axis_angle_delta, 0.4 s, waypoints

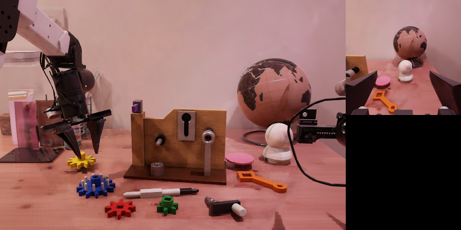R 244 -302 201, 100 0 -3, 0 -100 -2, 88. L 350 193 94, -17 -26 -95, -66 74 -9, 40. Camera -338 -16 350, 97 1 -23, 2 -100 0

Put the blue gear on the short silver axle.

left position: -0.2 -0.8 -2.1; rotation: -0.35 0.90 0.25 13.7; gripper: 3.9
